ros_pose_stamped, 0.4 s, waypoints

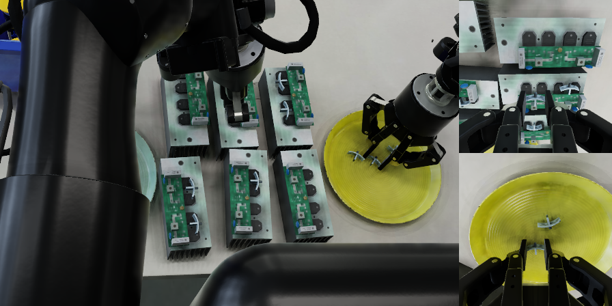R 358 -200 17, -13 13 -98, -69 -72 -1, 26. L 405 40 96, 6 -17 -98, 100 7 5, 25. Camera -4 201 850, 39 -18 -90, -6 -98 17
right_pose: {position: {x: 0.3582, y: -0.1998, z: 0.0169}, orientation: {x: -0.924, y: 0.371, z: 0.083, w: 0.036}}
right_gripper: {position: 0.0257}
left_pose: {position: {x: 0.4049, y: 0.0399, z: 0.0961}, orientation: {x: 0.680, y: 0.728, z: -0.042, w: 0.082}}
left_gripper: {position: 0.0254}

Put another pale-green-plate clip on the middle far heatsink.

right_pose: {position: {x: 0.3582, y: -0.1997, z: 0.0170}, orientation: {x: -0.925, y: 0.370, z: 0.083, w: 0.036}}
right_gripper: {position: 0.0000}
left_pose: {position: {x: 0.4056, y: 0.0370, z: 0.0945}, orientation: {x: 0.683, y: 0.725, z: -0.042, w: 0.080}}
left_gripper: {position: 0.0000}
